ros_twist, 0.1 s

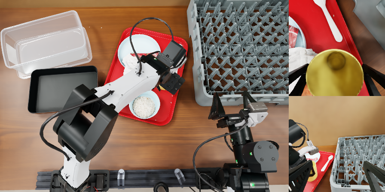R 244 -235 220, 100 8 0, 8 -99 -11, 92. L 366 -62 76, 29 -24 -93, -65 -76 0, 92. Camera 66 30 789, 30 -1 -95, -2 -100 0

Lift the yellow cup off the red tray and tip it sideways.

right_twist: {linear: {x: 0.000, y: 0.000, z: 0.000}, angular: {x: 0.00, y: 0.00, z: 0.00}}
right_gripper: {position: 0.092}
left_twist: {linear: {x: -0.004, y: 0.004, z: -0.002}, angular: {x: 0.00, y: 0.00, z: 0.00}}
left_gripper: {position: 0.092}
